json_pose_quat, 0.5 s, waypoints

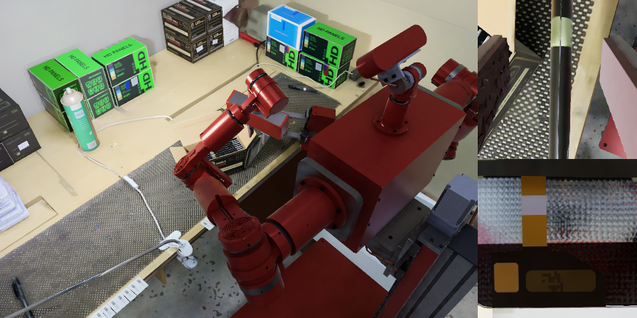R 399 -109 129, 77 63 12, -12 -4 99, 73. L 355 22 178, 24 -28 -93, -93 -33 -14, 37. Camera -249 627 977, 52 -45 -72, -66 -75 0
{"right": {"position": [0.399, -0.109, 0.129], "rotation": [0.335, 0.271, 0.605, 0.670], "gripper": 0.073}, "left": {"position": [0.355, 0.022, 0.178], "rotation": [0.044, 0.795, -0.577, 0.184], "gripper": 0.037}}

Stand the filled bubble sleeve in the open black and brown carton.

{"right": {"position": [0.399, -0.109, 0.131], "rotation": [0.336, 0.270, 0.604, 0.671], "gripper": 0.032}, "left": {"position": [0.357, 0.022, 0.168], "rotation": [0.044, 0.792, -0.580, 0.184], "gripper": 0.029}}
